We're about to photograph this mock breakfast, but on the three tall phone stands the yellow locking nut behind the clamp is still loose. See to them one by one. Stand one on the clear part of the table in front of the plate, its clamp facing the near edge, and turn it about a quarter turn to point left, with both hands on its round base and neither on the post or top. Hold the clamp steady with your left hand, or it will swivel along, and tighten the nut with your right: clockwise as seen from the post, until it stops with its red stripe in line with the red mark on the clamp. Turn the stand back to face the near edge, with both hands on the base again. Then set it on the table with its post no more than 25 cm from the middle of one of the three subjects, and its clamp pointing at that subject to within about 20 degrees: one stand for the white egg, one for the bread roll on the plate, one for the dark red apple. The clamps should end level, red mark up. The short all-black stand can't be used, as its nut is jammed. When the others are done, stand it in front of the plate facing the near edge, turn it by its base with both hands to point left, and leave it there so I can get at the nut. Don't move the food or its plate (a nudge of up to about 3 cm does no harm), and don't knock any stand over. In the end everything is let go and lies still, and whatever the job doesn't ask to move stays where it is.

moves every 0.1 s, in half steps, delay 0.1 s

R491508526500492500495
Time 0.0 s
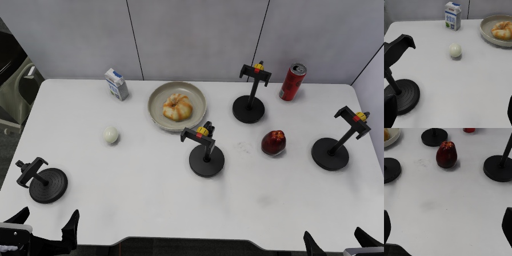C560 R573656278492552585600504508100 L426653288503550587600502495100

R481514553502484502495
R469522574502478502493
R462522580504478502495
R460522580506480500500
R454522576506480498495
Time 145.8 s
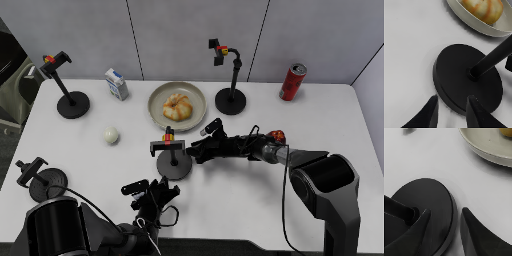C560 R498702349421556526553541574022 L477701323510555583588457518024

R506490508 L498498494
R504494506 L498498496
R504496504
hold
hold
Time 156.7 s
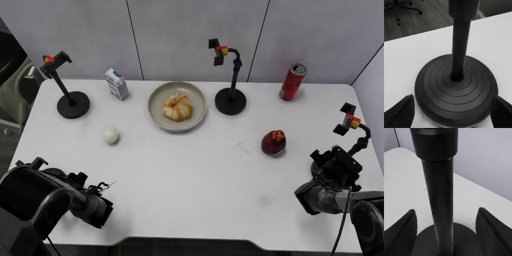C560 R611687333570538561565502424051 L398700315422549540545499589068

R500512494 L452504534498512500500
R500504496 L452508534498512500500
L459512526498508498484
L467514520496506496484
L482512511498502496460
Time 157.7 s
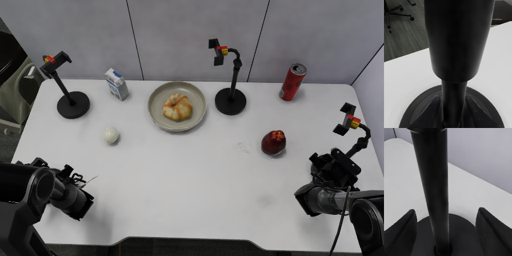C560 R611690332569541560565501424051 L386701323424548545551500586018

L504506500498500496483
R477500483 L506488500
R452502466500498502500 L508470498
R461498470 L506472498
R455494474502492502500 L506454502502502504490
R441494477504482504500 L508436506504504506490
R437494477504478506500 L508430506506504508490
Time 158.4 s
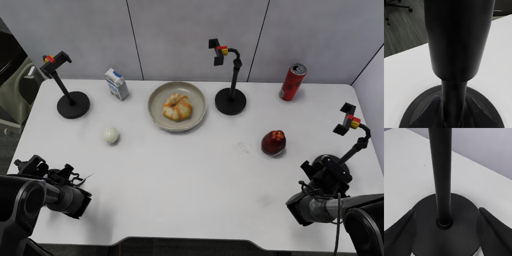C560 R602692326566543561567500426051 L388698322427553544552500586018

R437498489502474508500 L529434511504512508490
R438500501502468510500 L549438516504518508490
R448502506500470510500 L547446518504518506490
R445504513501466512500 L555454519506520506490
R439506517499462514500 L563462521506522506490
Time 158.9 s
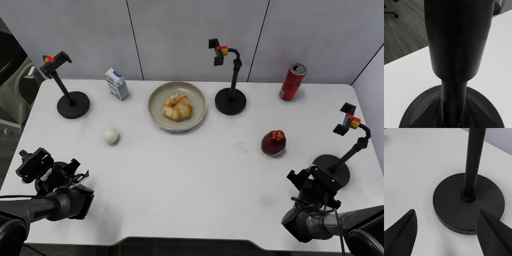C560 R591693324552546572580504440051 L397689325433552552561500579018

R443504517499466512500 L557466517506520506490
R441506517499466512500 L559466519506520506490
R437504517499462512500 L565466519506522506490
R445504515499468512500 L555468517508518508490
R443502517499466512500 L557468519508518508490
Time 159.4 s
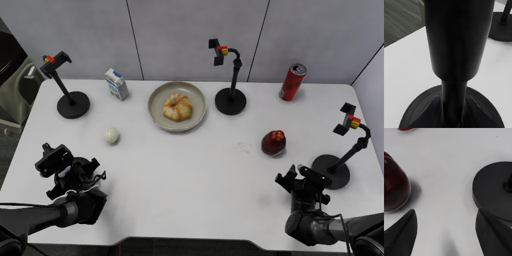C560 R579695327529551581591510460051 L412687328444554563575500566018

R439504517499464512500 L563468519510520508490
R447502515498468510500 L555472517508516506490
R443500517498466510494 L559476517508518506490
R437502519496464510494 L565478517506520508490
R443498519498468510500 L557478515506518508490
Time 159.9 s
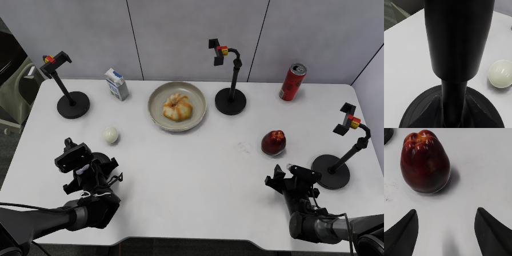C560 R569697329507555583597516481047 L426686331456553572585498553018

R437496523498466510500 L561478517508518508490
R433500523498464510500 L567478517508520506490
R441500521498468508500 L559480515508518506490
R439500521496466508493 L563478517508520506490
R435500523496464508493 L573480519508522506490
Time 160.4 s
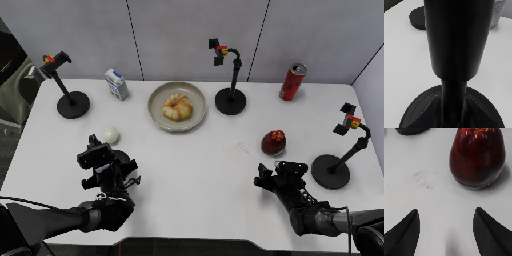C560 R556698332484557581597523503044 L440685333467553578592498540018

R443500521496468506500 L567480517508522504490
R441500521498466506500 L573482517508524504490
R437500523498464506500 L579484516506524504490
R445498521498468506500 L569484517506522504490
R443498523498466506493 L575484514508524504490
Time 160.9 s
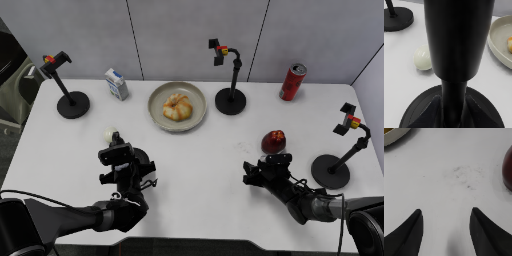C560 R544699335462558572592529525040 L455686336480553583597499525018

R439500523496464506493 L579484514508524504490
R447500521498468506500 L571482515508522502490
R447500523498466506500 L575484514508522502490
R445500525498464506500 L581486514508524502490
R449496524500468506500 L573486513508522502490
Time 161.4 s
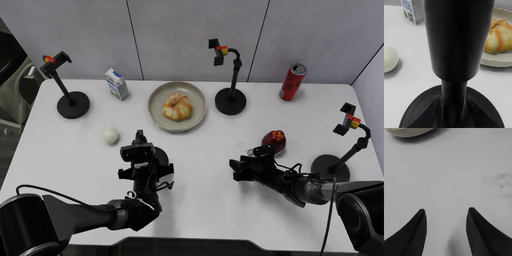C560 R532701339444558559583535544033 L470687337492553585600499509018

R449492524500468506500 L567490513508520502490
R453492524502470506500 L559492511510518502490
R455490524502472508500 L553492511510516500490
R465490520502476506500 L543490510510512500490
R471492517502478506500 L530490509508508498490
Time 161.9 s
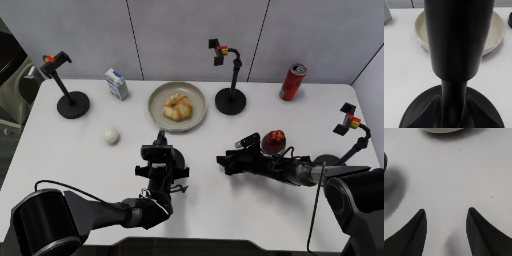C560 R522702342431557544570539559033 L482690338503553585600501495018

R477492515500482504500 L520490509508504498490
R479494515500484504500 L514490507510502496490
R481494513502484502500 L512490509510500496490
R483492513502484502500 L512488509510500496490
R483492513502486502500 L510488510510500498490
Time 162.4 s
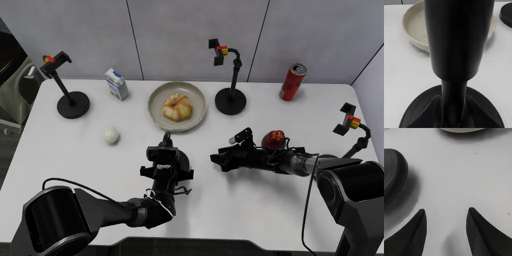C560 R517703344425556535562542566033 L484694338506554584600501492018

R483492513502486504500 L510486510510500498490
R488492511502490502500 L508482510512500497490
R494490508504494502500 L508476510512500497490
R498490508 L506472510512498497490
R498490508 L504472510512498497490
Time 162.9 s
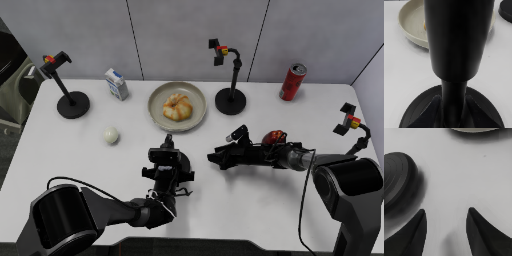C560 R515703344423556529558543569033 L485696338507554584600501491018

R498490508 L504472510512498497490
R498488510 L504472510512498497490
R498490508 L504474510510498498490
R500494506 L502480506508498498490
R500496502 L500488504
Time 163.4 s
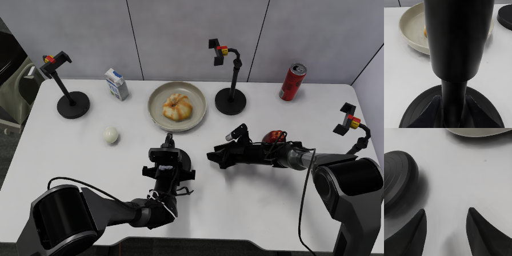C560 R515702345422555530557543570033 L486694339507551586600501492018

L500492502
L500496500
hold
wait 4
L500514500
L500530500
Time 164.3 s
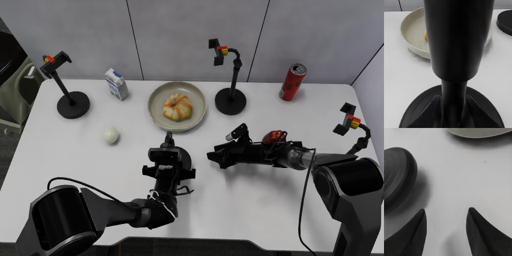C560 R515702345422555530557542571033 L486692340507550587600500492018

L500540500
L498546500
L494544498
L492540498
L492536498
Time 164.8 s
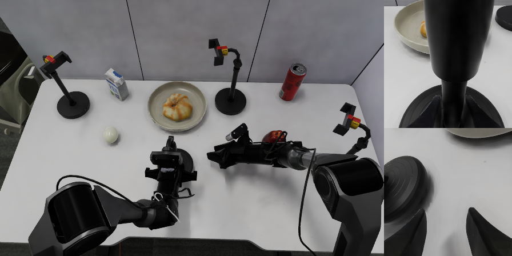C560 R515702345422555530557542571033 L487698340508549587600498492018

L490534498
L488528499496500504535
L488520499496500504535
L488518499496498504527
L486524495494498504507
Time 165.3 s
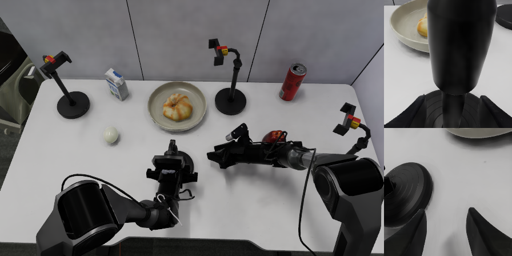C560 R515702345422555530557542571033 L488699340509547588600498491049

L486524495492498504500
L486526495492498504500
L488526493492500504500
R490498502 L490524464492500504500
R482496503 L491520438492500502500
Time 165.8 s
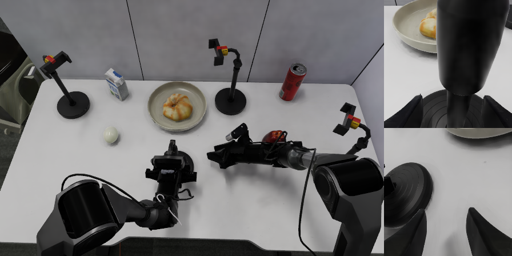C560 R515702346422555530557542571033 L487700340508547588600499491052

R474496503 L486508421494496494500
R470498503 L480494419497492484500
R472500503 L479486433499490482500
R468504506 L474488449497486472494
R462510508 L470492463494482466494
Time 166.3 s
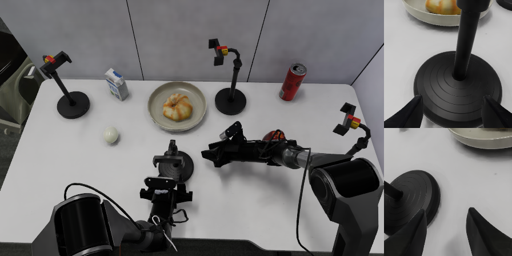C560 R510700346421554529555541573033 L484702325509551585600493493051

R470512505 L475494477497486472500
R476522505496504500500 L479500485497486474485
R480528505494504498500 L483502489497488474485
R480530505496504498500 L486502491497488474493
R486524503 L492500494497494480500
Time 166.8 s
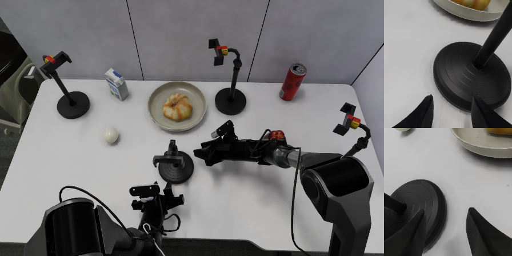C560 R504701347421554530555541572033 L478703321510553584597475505033

R488522503 L492500496497494482489
R490522502 L492502496497494482489
R490524502 L490506494495492482495
R490526500 L488508495495492482500
R490524500 L490506494495492484500
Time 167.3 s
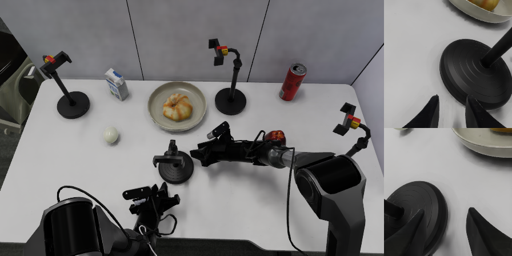C560 R502703348421553530555541572033 L476705320512554583592463511022

R494520500 L494504496498496490500
R498516500
R500514500
R500514500
R500514500
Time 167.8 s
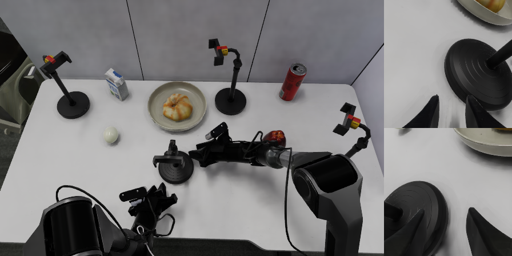C560 R501704348421554530556541572033 L475705319513555583590458514022

R500512500
R500508500
hold
hold
hold
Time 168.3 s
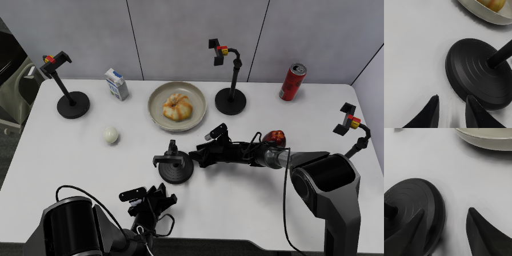C560 R501706348422555530557542571033 L475705319513555583590458514022

hold
R476508499498502500500 L507500524
R452516500498504500500 L516500545500504500500
R454524494 L522512545
R469530489 L526524531498506500500
R481526485 L525530517
R483520483 L523530515
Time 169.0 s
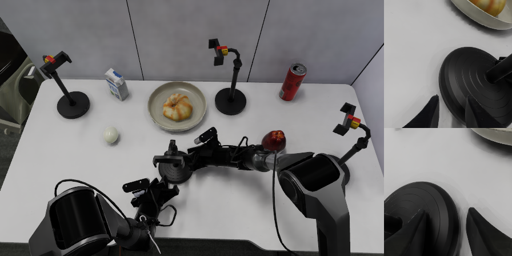C560 R493709347422555531557542570033 L477707326514554583590458513022

R489516475498506500500 L519518517498504498500
R490514466496508498500 L515508521500508498500
R498516462496514498500 L507506522500516500500
R500516456496518496500 L503506522498520500500
R500516450494522498500 L503506520498528500500
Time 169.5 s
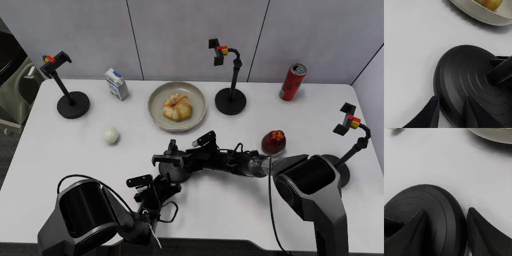C560 R492710346425553539563542565033 L478709330518554582590458508022

R499516446494524498500 L501506520498534502500
R497516442494526498500 L505506518498540502500
R495516438496528498500 L509506518498544502500
R491516438496530498500 L513506515496546502500
R489516436496530498500 L515506515496548502500
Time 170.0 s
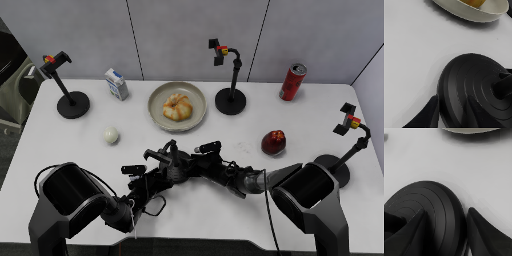C560 R495710343437553557578543546033 L476709335536554576590458488022

R487516437496530496500 L521506513498548502500
R485516437494530496500 L525506513498550504500
R481516439494530496500 L529506515498550504500
R479516441494528496500 L533506514498552504500
R475516441494528496500 L537506510500554504500
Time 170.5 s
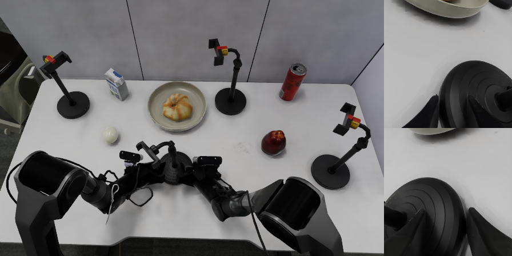C560 R496710338457553573588544519033 L476709340555554563583457464023

R471516447496528496500 L540506508500554504500
R468516451496530498500 L542506504500554504500
R466514456494530498500 L544506502500554504500
R462514460494526498500 L544506496500552502500
R460512462494522500500 L544506492500548502500
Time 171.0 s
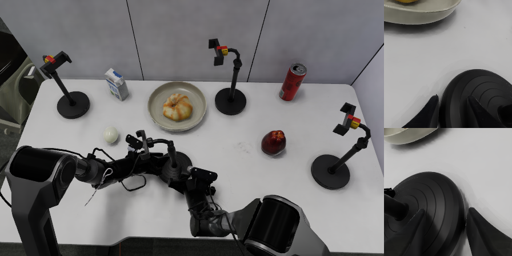C560 R496710333482552583590543492033 L479709345571555545569458441023

R468512465494510500500 L528502493498536502500
R478510465494500500500 L510498498498526502500
R494496460494492500500 L488486501498516500500
R510482457494490500500 L470474509500508500500
R518482457496492500500 L468474510
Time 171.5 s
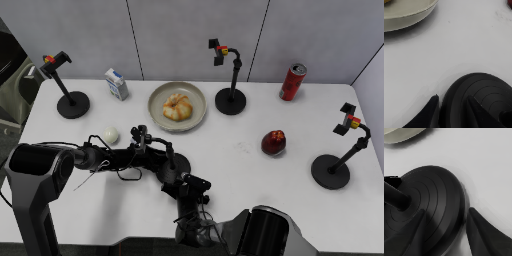C560 R494709328489554584589543484033 L480709345577556530557458430022

R519484469 L473474511
R515486477 L482478509
R513486483 L486482507
R513486485 L488486505
R513486485 L488488505
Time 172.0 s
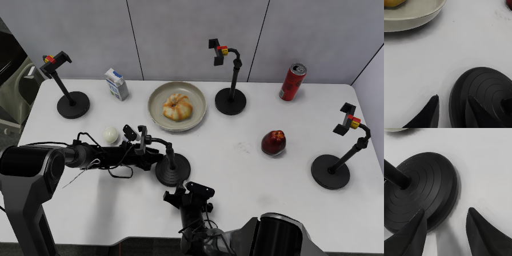C560 R495708321486556582590542487033 L475707346577556529557458429022

R515486485 L486488503
R514486491 L490488502
R512486499 L496488504
R512488503 L500490504
R510490504 L500490504
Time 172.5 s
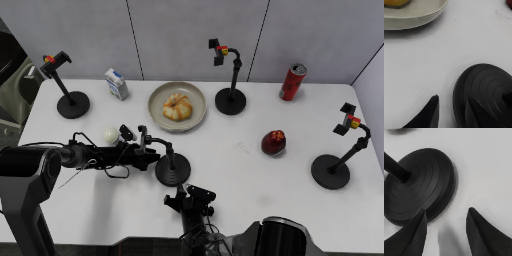C560 R496707318486556581590542486033 L472707346578556529557458429022

R510490504 L500490504
R510490504 L500490504
R508492504 L502492504
R506494502 L500494504
R502496502 L500496502
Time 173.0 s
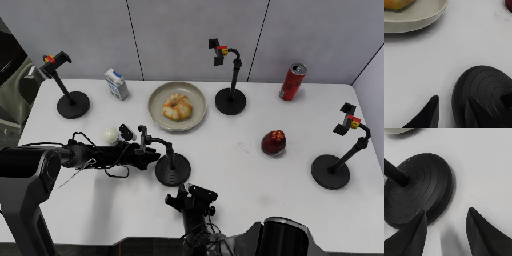C560 R497706319487555582590542486033 L472706346578556529557459429022

hold
hold
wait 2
R510482492 L482490495498496498500
R521464483 L463480488498494496500
R539444470500500500517 L439464481498488494525
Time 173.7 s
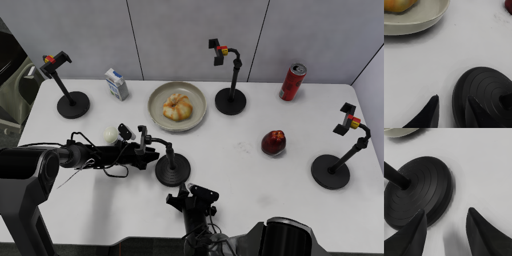C560 R498704318486555583589543486033 L471704346578555531557458429022

R550434462500500498517 L427452477498486494525
R560430457498500498528 L431438489500484500536
R562430457498500496520 L440428503500482506525
R543458472498502496509 L464452506498488506511
R523484485 L482482503496494506500
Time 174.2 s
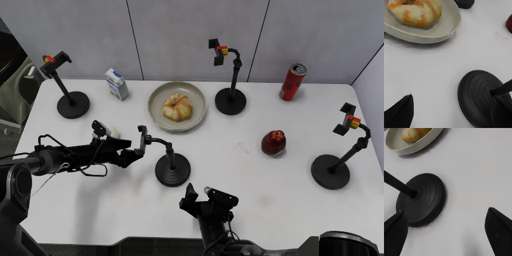C560 R508689311485554583589544486068 L458691345575553540564457436070

R508500494 L490504502498498506500
R504504496 L492506504
R502504496 L492504506
R502504498 L494504506
L494504506
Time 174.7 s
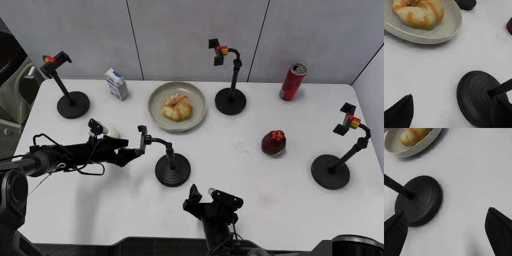C560 R509687310487555583589543486068 L457690344574554540565457438070

L496502504
hold
hold
hold
hold
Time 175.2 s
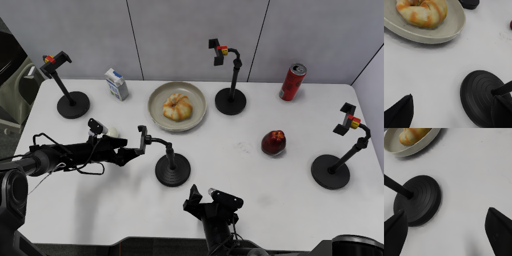C560 R510688310487555583589543486068 L456691345573555540566458438070

hold
hold
hold
hold
hold
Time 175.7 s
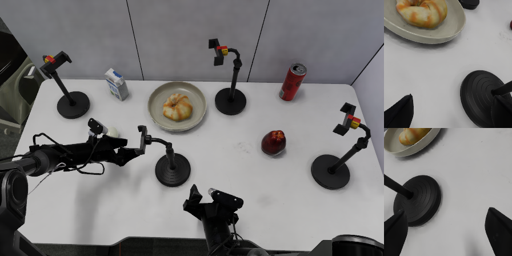C560 R510688310487555583589543486068 L456691345573555540566458438070

hold
hold
hold
hold
hold
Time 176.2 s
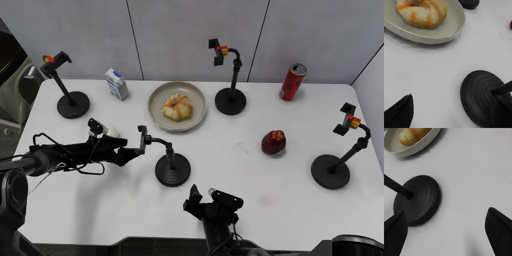C560 R510688310487555583589543486068 L456691345573555540566459438070

done
